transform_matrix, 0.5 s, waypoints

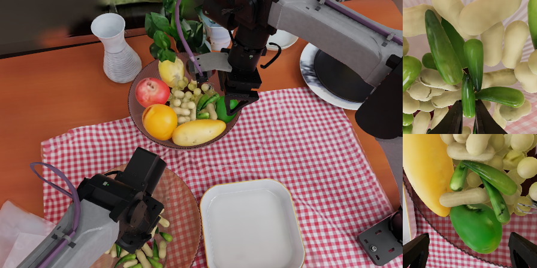R 397 -182 141, -14 31 -94, 91 -34 -25, 69. L 254 92 38, -1 -1 -100, 53 -85 0, 11. Camera 117 25 698, 38 -19 -91, -45 -89 0
right matrix: 0.398 0.906 -0.144 0.397 0.887 -0.340 0.313 -0.182 0.235 -0.252 -0.939 0.141; gripper: 0.069
left matrix: 0.850 0.527 -0.005 0.254 0.527 -0.850 -0.007 0.092 -0.008 0.003 -1.000 0.038; gripper: 0.011

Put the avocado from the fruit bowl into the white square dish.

right gripper: 0.068
left matrix: 0.850 0.524 0.063 0.258 0.527 -0.846 -0.080 0.089 0.011 0.101 -0.995 0.075; gripper: 0.005
